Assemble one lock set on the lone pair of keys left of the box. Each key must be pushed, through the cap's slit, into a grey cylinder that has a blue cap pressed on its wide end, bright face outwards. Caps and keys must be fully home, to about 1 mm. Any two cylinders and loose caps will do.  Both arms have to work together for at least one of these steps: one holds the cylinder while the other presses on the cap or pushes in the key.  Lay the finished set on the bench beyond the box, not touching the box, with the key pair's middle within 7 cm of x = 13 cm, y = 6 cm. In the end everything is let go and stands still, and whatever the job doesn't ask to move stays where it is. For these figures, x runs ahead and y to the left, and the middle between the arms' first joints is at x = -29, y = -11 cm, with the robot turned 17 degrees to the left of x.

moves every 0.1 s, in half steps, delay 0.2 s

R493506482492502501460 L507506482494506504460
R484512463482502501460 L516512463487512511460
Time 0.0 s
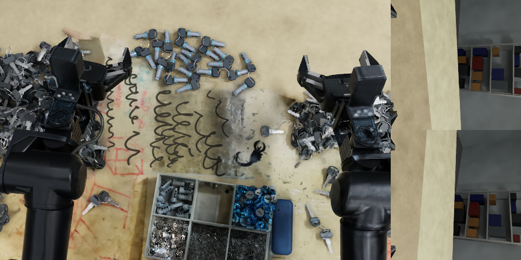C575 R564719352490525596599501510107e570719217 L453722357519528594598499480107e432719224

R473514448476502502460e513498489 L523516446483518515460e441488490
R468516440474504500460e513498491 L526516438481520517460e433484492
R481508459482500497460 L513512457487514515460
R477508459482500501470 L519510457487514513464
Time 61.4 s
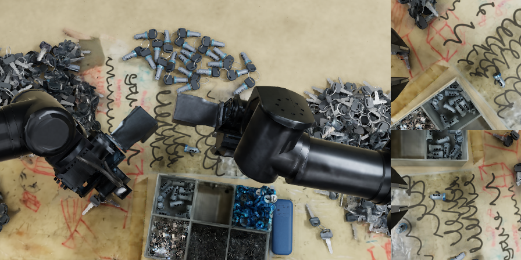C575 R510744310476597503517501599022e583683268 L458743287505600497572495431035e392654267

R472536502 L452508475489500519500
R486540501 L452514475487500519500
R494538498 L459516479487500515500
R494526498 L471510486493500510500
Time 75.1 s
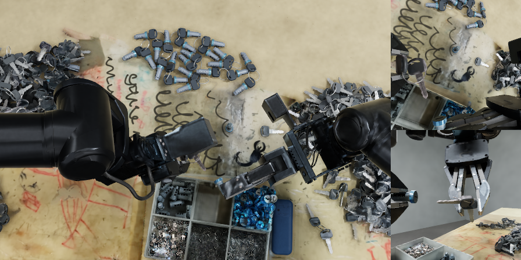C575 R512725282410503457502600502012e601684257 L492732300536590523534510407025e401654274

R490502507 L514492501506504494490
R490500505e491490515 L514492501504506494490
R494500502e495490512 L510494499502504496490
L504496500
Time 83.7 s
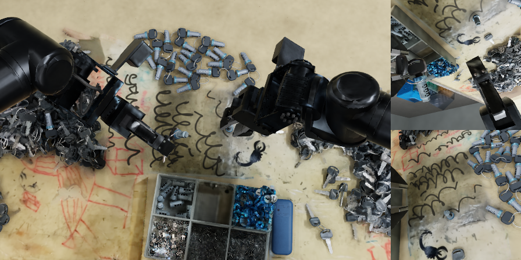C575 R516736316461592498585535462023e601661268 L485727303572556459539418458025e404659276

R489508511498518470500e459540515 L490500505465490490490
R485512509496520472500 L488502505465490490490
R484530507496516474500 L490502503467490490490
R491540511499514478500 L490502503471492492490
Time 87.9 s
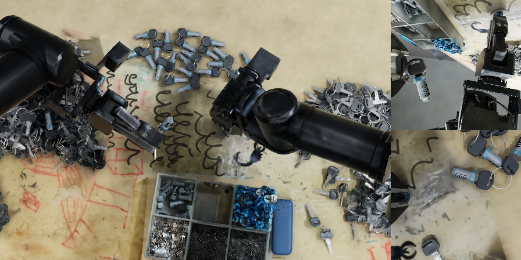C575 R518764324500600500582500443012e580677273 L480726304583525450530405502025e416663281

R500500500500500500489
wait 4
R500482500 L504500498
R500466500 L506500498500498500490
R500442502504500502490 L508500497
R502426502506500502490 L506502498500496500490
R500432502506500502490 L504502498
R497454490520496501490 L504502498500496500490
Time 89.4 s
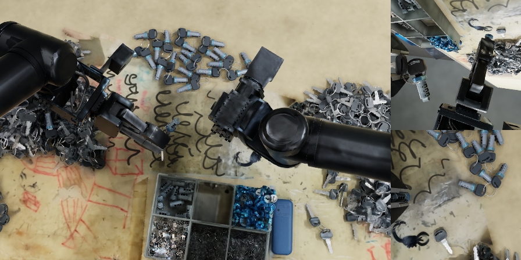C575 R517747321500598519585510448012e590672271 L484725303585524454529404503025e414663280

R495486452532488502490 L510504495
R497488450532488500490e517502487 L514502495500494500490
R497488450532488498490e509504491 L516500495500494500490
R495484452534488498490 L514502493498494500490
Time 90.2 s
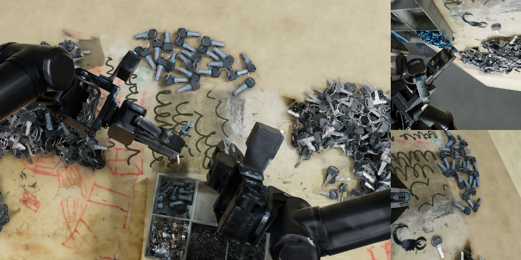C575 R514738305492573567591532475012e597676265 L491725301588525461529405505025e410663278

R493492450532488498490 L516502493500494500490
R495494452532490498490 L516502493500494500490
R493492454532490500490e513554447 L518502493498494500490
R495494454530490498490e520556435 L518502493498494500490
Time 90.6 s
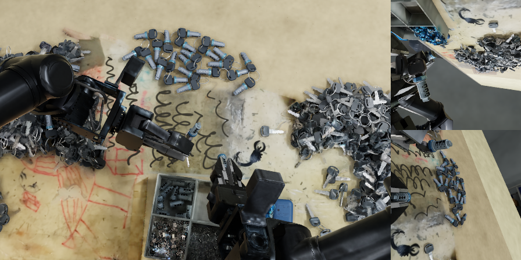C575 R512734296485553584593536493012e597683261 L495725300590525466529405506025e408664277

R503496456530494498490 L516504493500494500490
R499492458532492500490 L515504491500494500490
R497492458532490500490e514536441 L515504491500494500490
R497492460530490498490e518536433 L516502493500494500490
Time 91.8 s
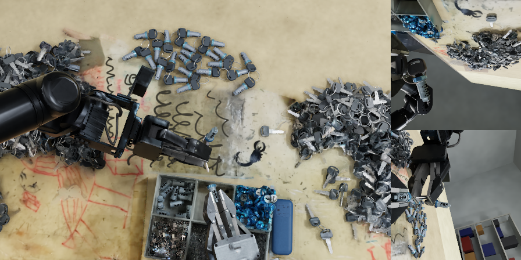C575 R508726282470503595591530527012e601700237 L504725298593525473528404510025e405666274

R501500512502500500490
R503502508
R502500506
R502500504
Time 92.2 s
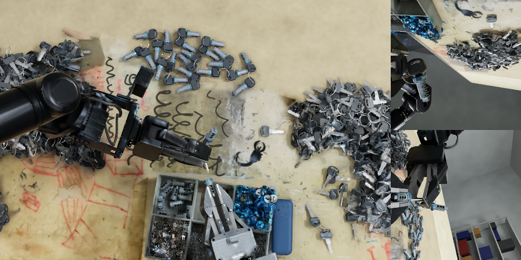C575 R506726284469501595591529530012e601701234 L503726298593525473528405510025e405666274

R502500504
R502500504
R502498504
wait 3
R503498508498502506490
R503498516495502512490
R499500512497500508490
R494500506e501508484
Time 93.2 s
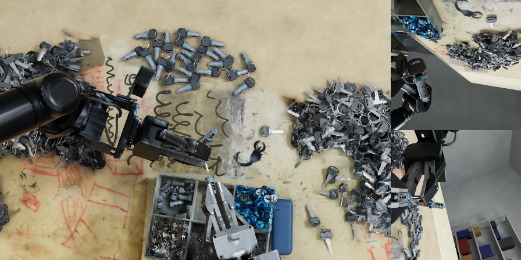C575 R507726286470501595590532528012e601701234 L503726298593525473528405510025e405666274

R495500508e501508482
R500506506
R499504508500500496490
R497502510501500492490
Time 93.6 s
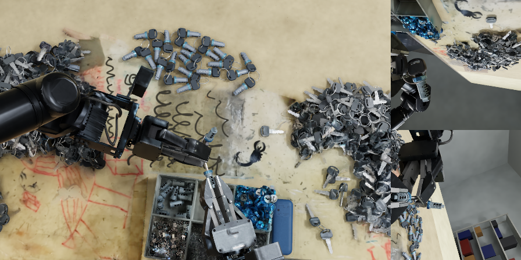C575 R506725288469501595589535529012e601702233 L503726298593525473528405510025e405666274

R495498516
R495498518e496504496
R493498520e496506494
R495500516
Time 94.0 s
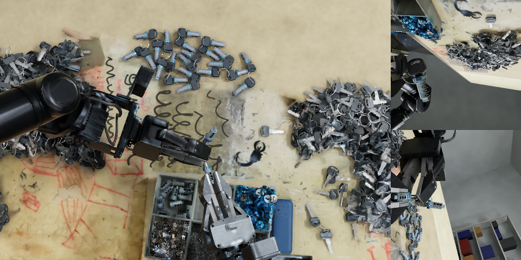C575 R506726290469501595590531529012e600702234 L503726298593525474528404510025e405666274

R495500512 L500500496
R495498512 L501498492
R495498516 L503498490
R497498514 L502498494
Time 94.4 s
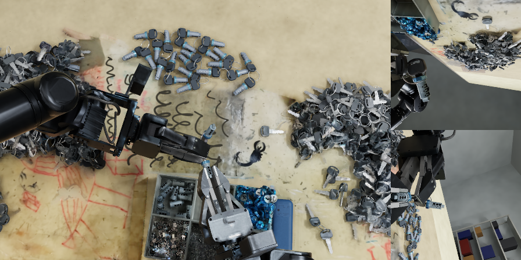C575 R505726293469502595590532529012e600702233 L503726299593525475528405509025e404666274

R497500512
R497500514
R499500510
R498498506
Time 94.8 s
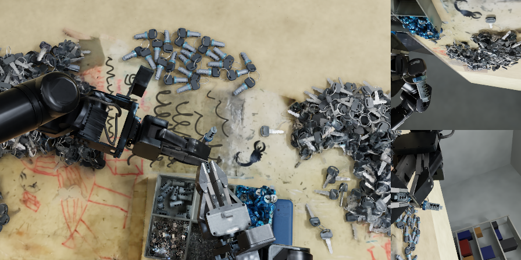C575 R504726295469501595590532529012e599703234 L503726298593525474528405510025e404666274

R500498504
R500498504
R500498506
R500498506
R500498504
R500498504 L502500496
R500498504 L502500496
R500498504
hold
L502500496
L502500496
R502498500 L502500496
R502498496498500498490 L502500496
R502498496498500498514
R502498498500500500513
R500500500500500500510
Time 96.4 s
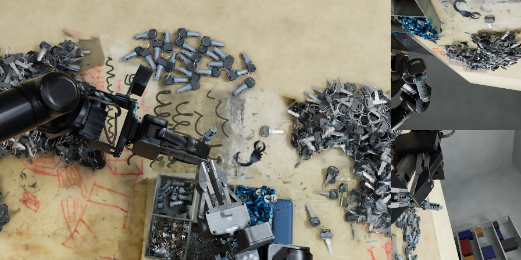C575 R504726295469502595591531529013e599702235 L503726298593525474528405509025e404666274

L498500506
L498500506
L498500506
L498500506
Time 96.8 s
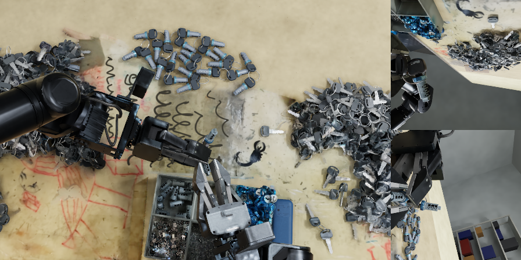C575 R504726295469502595591531529023e599702235 L503726297593525473528405510025e405666274

R505500486 L498500504
R510500471
R517502447
R522504432
R515506449
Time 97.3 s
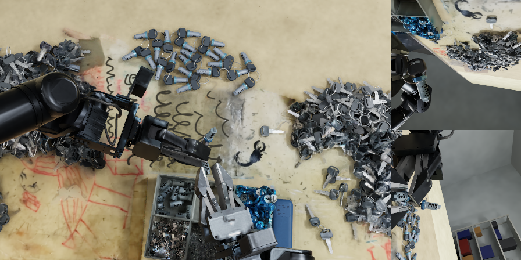C575 R505725292470501595591531529023e601702233 L503726298593525473528405510025e405666274

R532496468e532488460 L498506504501498508490
R552480473e549472457 L495514508499498516490
R558486474 L493512508499498514490
R559480484 L493516510499498518490
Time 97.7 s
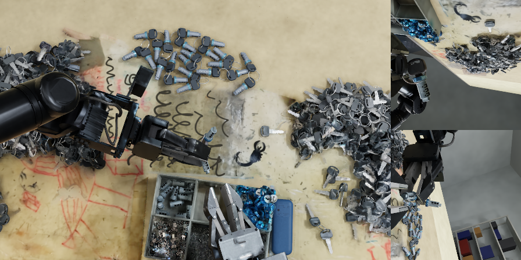C575 R511723283469502595590531529023e606700227 L503727299592529474532406510025e404665274

R564476492 L491522513498498524490
R564478496 L491518513498500524490
R536488498 L489524517498498528490
R510496497 L485530519496498534490
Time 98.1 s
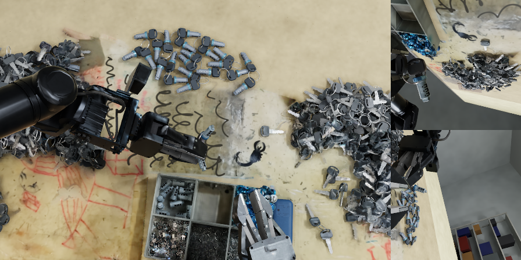C575 R523719280469502595591531529023e615692222 L501731301587542475546412512025e405663276

L483532521496498536490
L485530523498498536490
L485532521498498538490e517494511
L483532521496496538490e519500511
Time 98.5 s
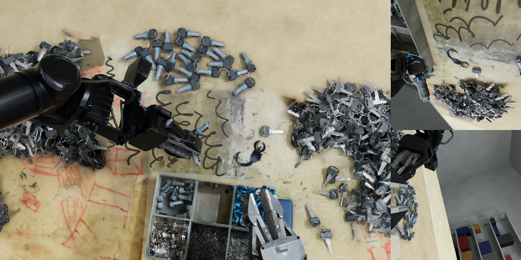C575 R526718280469502595591531528023e618689221 L498738304575561475566426516025e408659278

L489530521496496534490
L487532519496498536490
L485530521496498536490
L483532521498498536490e520534501
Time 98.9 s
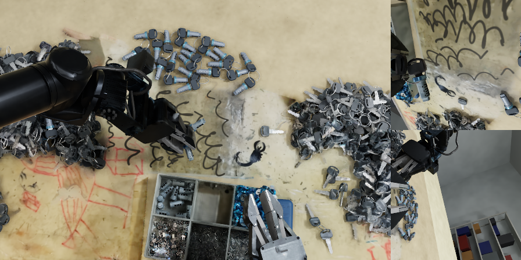C575 R526718280469503595591531528023e618689221 L495745309556579475583448520025e413659281

L487532521496496534490
L495532516494494532490
L499538514496496526490
L501542508497498518490
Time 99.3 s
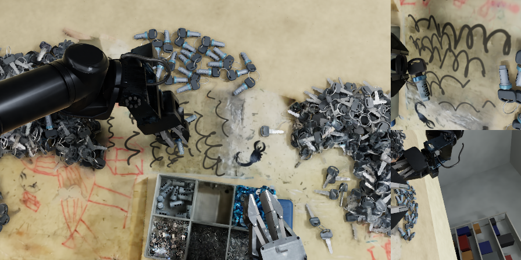C575 R526718280469503595591531528023e618689221 L490752313531591474594474522025e418664282

L496536504499500514490e526540494
L496532500499500508490e513546487
L506526496
L504522496
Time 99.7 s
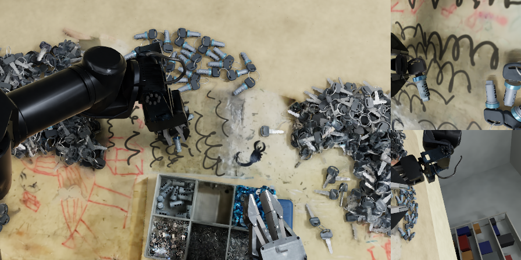C575 R526718280469503595591531528023e618689221 L489759316519595473596487524025e425670282

L504518498
L502516500e507532488
L502512498e505536484
L508512494
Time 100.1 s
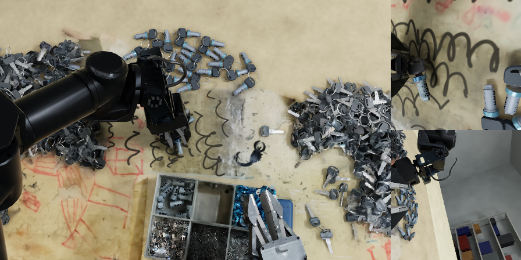C575 R526718280469503595591531528023e618689221 L489763316519594473596488524025e427675281

L506514496
L502512498
L502506498e504516494
L500504498e501514492
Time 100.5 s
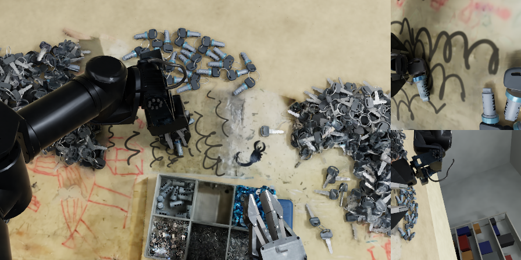C575 R526718280469503595591531528023e618689221 L489765316520594473596487525025e428679279

L502504496
L500504496
L500504496
L500504496
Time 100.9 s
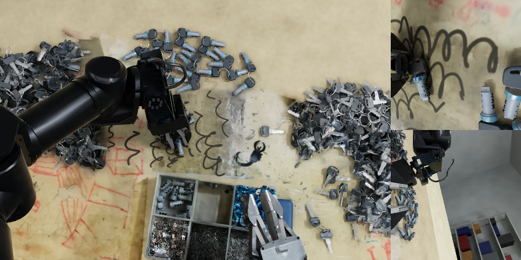C575 R526718280469503595591531528023e618689221 L489766316520594473596487525025e428681278

L500504496
L498504498
L498504498
L498504498
L498504498
L498504496
L498502496
L498502498500500500514
L496504498500500500514
L498502498500500500511
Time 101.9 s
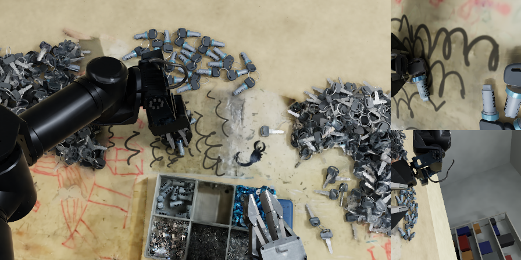C575 R526718280469503595591531528023e618689221 L490766316520594473596487524026e429681278

hold
hold
hold
hold
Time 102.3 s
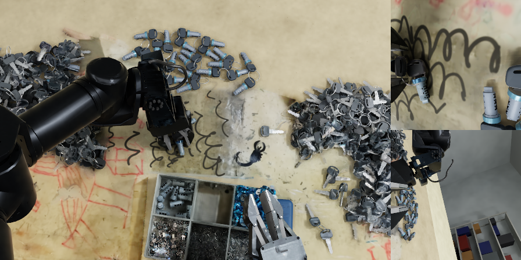C575 R526718280469503595591531528023e618689221 L489766315520594473596487524037e428681278

L500486500
L500470500
L506442498
L508420497
L513408477e445492485
L515402457e440494478
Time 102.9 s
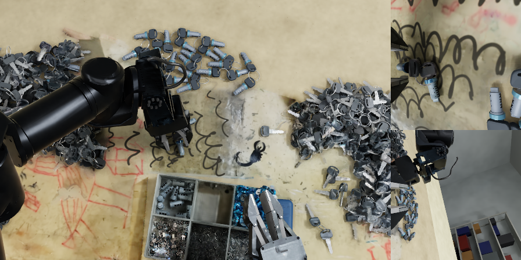C575 R526718280469503595591531528023e618689221 L489760314519594472596488525037e423680277

L518440467
L509478489
L502496500
L502496502
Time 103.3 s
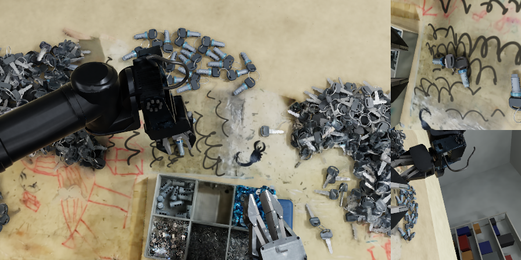C575 R526718280469503595591531528023e618689221 L490746308520594473596487524037e414678275

L502496502
L502496502
L502496502
hold
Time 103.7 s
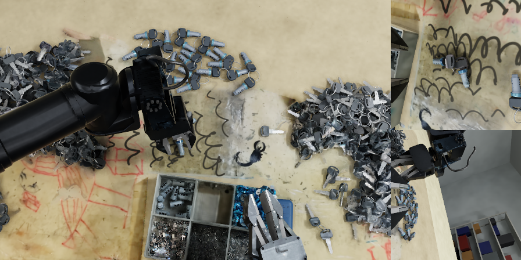C575 R526718280469503595591531528023e618689221 L490746308520594473596487525037e414678275

hold
hold
hold
hold
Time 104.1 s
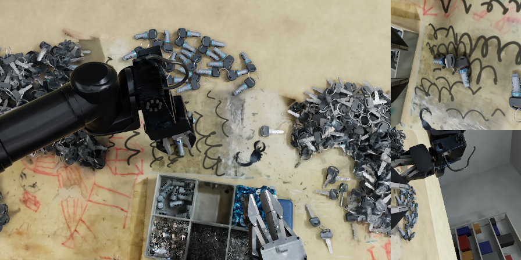C575 R526718280469503595591531528023e618689221 L491745308520594473596487524037e414678275

hold
hold
hold
hold
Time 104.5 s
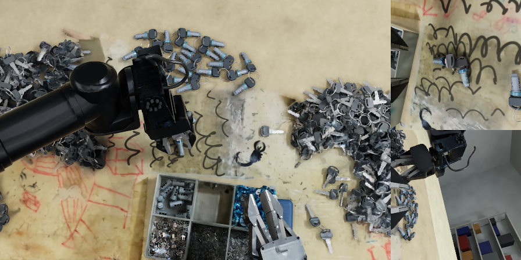C575 R526718280469503595591531528023e618689221 L491745308520594473596487524037e414678275

done
